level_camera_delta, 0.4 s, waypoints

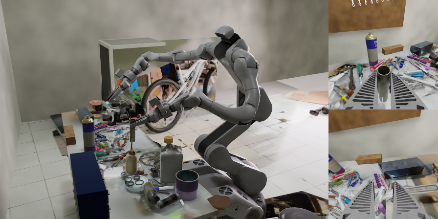R -369 670 2041, -65 65 -39, -39 16 91, 53. L -179 698 1668, -90 44 7, 8 1 100, 32. Camera 855, 0 34 94, 100 0 0

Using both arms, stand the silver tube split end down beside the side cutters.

R507502552502507484502 L502516500500500500493
